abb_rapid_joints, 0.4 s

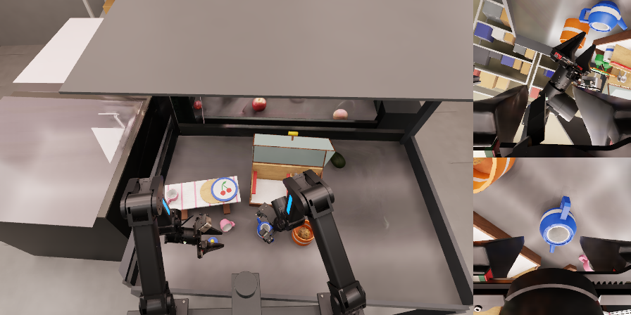R joints 19 147 55 21 -8 -22, 334 -108 92, 24 22 -94, -69 73 0, 83. L joints 3 135 44 -7 67 81, 248 105 221, 0 -93 -37, 94 13 -31, 51. Camera -84 30 1219, 57 0 -82, -3 -100 -2
T_ROB_R: MoveAbsJ [19.3,147.0,54.8,21.0,-8.0,-22.2], vmax, fine, tool0;
T_ROB_R: g_MoveTo 82.7;
T_ROB_L: MoveAbsJ [3.4,134.9,44.0,-6.8,67.4,80.6], vmax, fine, tool0;
T_ROB_L: g_MoveTo 50.8;

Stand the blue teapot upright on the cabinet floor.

T_ROB_R: MoveAbsJ [20.7,148.7,55.6,22.4,-8.6,-23.2], vmax, fine, tool0;
T_ROB_R: g_MoveTo 83.8;
T_ROB_L: g_MoveTo 50.9;
